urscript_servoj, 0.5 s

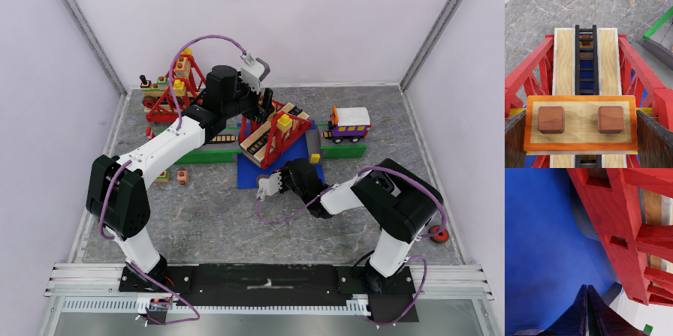R joints 39 104 33 41 9 -75, 360 -82 40, 75 43 -50, 51 9 85, 0. L joints -31 103 85 -2 14 4, 449 -4 240, 66 -67 -34, -70 -71 1, 63. Camera -110 4 850, 49 3 -87, 1 -100 -3
servoj([0.6877, 1.8229, 0.5732, 0.7172, 0.1539, -1.3098]) # right
rq_move(255) # right
servoj([-0.5325, 1.7936, 1.4839, -0.0381, 0.2360, 0.0712]) # left
rq_move(67) # left

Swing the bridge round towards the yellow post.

servoj([-0.4768, 1.8416, 1.5578, -0.1058, 0.4892, 0.1916]) # left
rq_move(77) # left
